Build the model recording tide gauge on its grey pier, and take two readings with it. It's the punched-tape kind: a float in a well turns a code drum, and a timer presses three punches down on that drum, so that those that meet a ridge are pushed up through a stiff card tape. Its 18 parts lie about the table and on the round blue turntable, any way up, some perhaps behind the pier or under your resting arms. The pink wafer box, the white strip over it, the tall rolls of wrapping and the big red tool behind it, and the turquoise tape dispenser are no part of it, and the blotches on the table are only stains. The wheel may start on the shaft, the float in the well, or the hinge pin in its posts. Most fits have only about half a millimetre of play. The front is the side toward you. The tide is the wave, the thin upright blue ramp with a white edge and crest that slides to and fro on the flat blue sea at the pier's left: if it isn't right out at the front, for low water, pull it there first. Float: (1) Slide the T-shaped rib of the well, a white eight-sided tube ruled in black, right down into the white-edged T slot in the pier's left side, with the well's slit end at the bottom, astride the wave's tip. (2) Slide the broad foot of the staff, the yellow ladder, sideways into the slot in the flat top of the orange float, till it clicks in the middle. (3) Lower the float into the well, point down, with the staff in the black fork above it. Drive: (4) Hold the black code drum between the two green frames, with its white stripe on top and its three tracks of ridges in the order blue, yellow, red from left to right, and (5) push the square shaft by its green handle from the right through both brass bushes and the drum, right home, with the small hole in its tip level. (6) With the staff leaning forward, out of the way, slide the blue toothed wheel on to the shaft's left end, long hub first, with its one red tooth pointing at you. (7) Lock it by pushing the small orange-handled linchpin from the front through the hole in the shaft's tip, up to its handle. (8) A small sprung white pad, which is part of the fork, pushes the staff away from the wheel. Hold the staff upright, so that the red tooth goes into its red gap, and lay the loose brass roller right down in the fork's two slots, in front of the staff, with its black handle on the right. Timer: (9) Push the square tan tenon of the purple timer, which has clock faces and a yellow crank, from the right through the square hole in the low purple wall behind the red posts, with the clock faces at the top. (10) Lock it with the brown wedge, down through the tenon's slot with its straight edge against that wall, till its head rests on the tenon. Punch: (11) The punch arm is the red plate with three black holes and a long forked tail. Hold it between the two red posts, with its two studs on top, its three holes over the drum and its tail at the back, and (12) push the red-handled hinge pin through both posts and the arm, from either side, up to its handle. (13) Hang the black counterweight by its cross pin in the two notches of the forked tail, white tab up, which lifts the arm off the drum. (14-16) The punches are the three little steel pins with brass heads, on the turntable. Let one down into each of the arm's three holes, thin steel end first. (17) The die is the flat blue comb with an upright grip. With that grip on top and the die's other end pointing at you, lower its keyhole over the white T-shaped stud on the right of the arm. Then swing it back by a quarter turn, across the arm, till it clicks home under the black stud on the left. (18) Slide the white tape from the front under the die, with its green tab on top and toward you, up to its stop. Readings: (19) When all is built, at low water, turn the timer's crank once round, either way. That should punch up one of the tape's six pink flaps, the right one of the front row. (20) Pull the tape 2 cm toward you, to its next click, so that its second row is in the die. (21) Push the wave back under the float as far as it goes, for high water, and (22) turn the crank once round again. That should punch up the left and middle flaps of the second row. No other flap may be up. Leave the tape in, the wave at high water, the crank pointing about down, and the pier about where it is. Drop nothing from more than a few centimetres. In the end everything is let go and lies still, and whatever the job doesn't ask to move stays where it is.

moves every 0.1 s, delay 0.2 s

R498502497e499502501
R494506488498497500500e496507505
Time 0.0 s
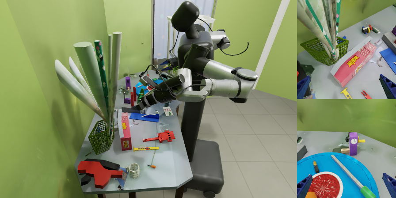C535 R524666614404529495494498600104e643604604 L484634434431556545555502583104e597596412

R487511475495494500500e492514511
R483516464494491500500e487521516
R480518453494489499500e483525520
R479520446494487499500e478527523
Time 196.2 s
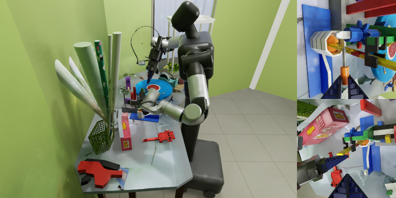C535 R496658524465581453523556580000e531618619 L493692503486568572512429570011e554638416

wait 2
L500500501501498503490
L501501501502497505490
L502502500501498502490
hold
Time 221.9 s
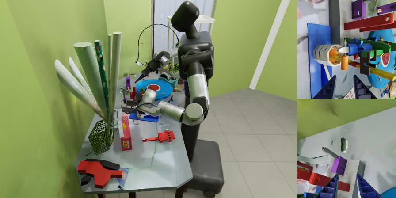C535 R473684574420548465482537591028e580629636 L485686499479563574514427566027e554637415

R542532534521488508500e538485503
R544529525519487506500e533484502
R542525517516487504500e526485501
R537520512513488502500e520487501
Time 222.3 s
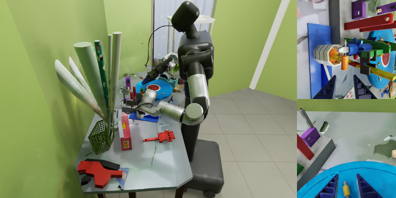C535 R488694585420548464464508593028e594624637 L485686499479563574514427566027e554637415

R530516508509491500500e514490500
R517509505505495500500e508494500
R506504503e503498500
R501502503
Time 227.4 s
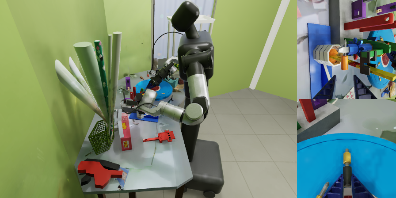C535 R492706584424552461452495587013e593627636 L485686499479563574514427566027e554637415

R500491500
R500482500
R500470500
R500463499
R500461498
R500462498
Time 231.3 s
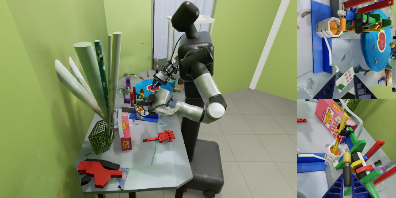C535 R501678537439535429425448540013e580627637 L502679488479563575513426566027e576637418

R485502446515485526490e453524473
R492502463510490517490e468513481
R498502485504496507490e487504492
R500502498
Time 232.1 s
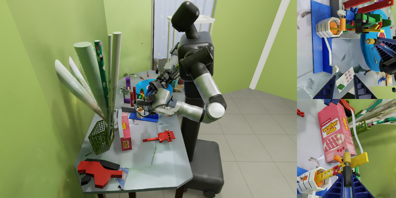C535 R494679516442528424445417511013e562638626 L502679488479563575513426566027e576637418

R496500500
R497500499
R497500498
R496500498499500501490
R497500499
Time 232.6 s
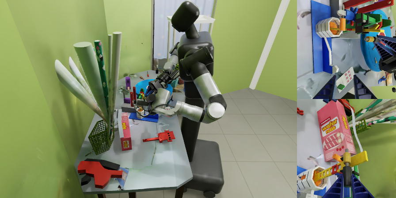C535 R492680516441528424446417511013e562638626 L502679488479563575513426566027e576637418

R497500500
R496499500
R495499500
R496500500
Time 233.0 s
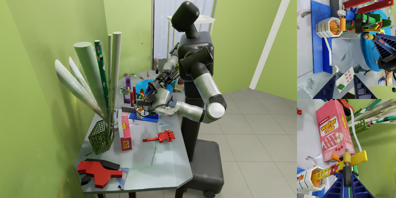C535 R491680516441528424446417511013e561639626 L502679488479563575513426566027e576637418

R496500500
R495499500
R495499501
R496499500
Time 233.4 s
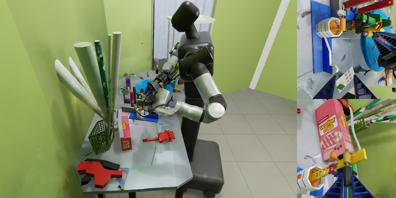C535 R490680516441528424446417511013e561639626 L502679488479563575513426566027e576637418

R495500500
R495499500
R495499501
R496499500
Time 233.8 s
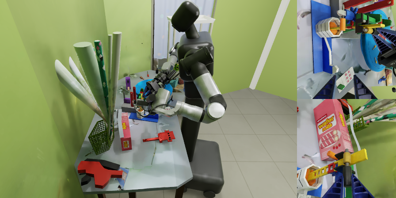C535 R488680517441528424446417511013e560638625 L502679488479563575513426566027e576637418

R495500501
R495499500
R495499500
R496499500
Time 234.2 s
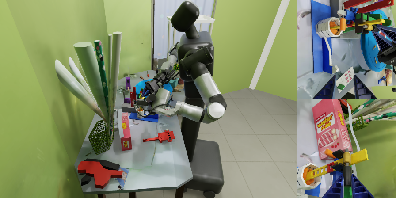C535 R486680517441528424446417511013e559638625 L502679488479563575513426566027e576637418

R498499500
hold
hold
hold
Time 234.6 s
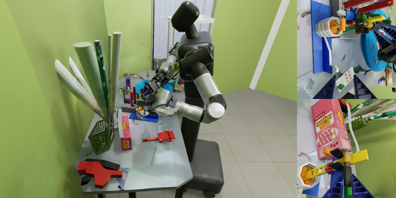C535 R485680517441527424446417512013e558638625 L502679488479563575513426566027e576637418

R499500499
R499501500
R500502500
R500503500
R500504500
R500505500
R501504500
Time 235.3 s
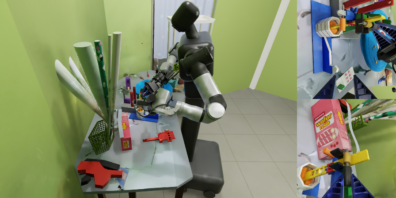C535 R485681517441527424446417512013e559638625 L502679488479563575513426566027e576637418

R500500500
R500500500
hold
hold
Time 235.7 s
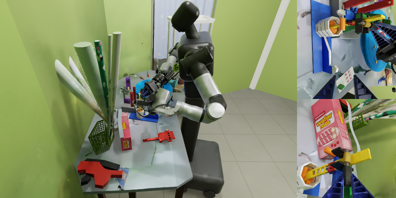C535 R485681517441527424446417512013e559639625 L502679488479563575513426566027e576637418

hold
R501499500
R501497500
R501497500
R500499499
hold
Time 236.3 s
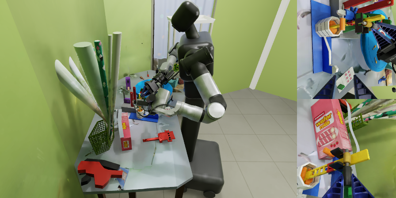C535 R485680517441527424446417512013e558638625 L502679488479563575513426566027e576637418

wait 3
R500500500500500501490
R501501501499501501490
hold
R500502500
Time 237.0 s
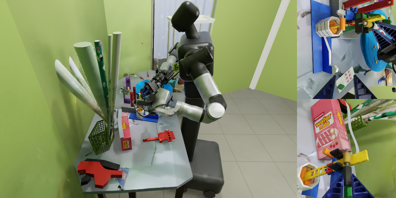C535 R485680517441526424447416512013e559639625 L502679488479563575513426566027e576637418

R499503500
R500504500
R500503500
R500503500
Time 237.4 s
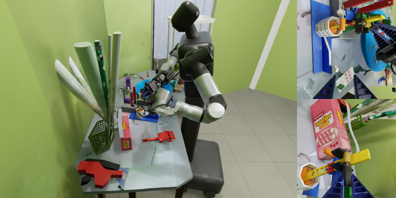C535 R485681517440526424447416513013e560640624 L502679488479563575513426566027e576637418

R500504501
R500503501
R500503500
R500504500
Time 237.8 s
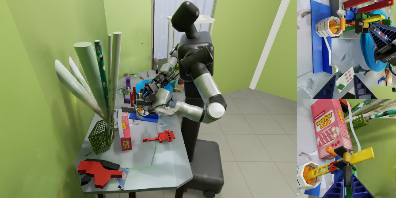C535 R485682517440526424447416513013e561641623 L502679488479563575513426566027e576637418

R500503500
hold
hold
hold
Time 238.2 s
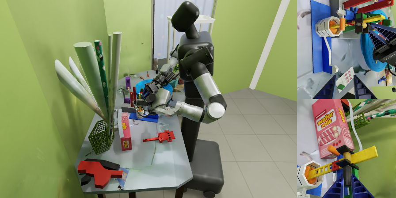C535 R485684517440526424447416513013e562642623 L502679488479563575513426566027e576637418

hold
R500499500500500500516
R500499500500500500516
R500500500500500500513
hold
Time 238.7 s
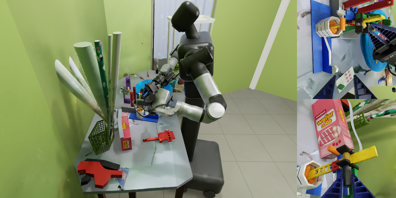C535 R485684517440526424447416513026e562642623 L502679488479563575513426566027e576637418

hold
hold
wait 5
R504498504 L497503504499501500472
R507497509 L493506508499501499472
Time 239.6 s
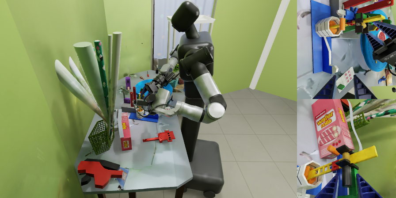C535 R485684517440526424447416513028e563642624 L502679488479563575513426566027e575638418

R508496511 L492508509499501499486
R505496507 L494506505
R504497504 L494506505499501499500
R503497505 L492508507
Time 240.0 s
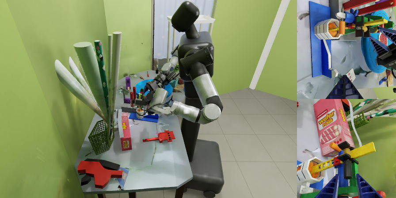C535 R488683520440526424447416513028e565640626 L499681491481564575514427566000e571640419

R504497506 L492509509499502499500
R504497505 L492509509499502498500
R504497505 L492509508
R503498505 L494508506499501499500
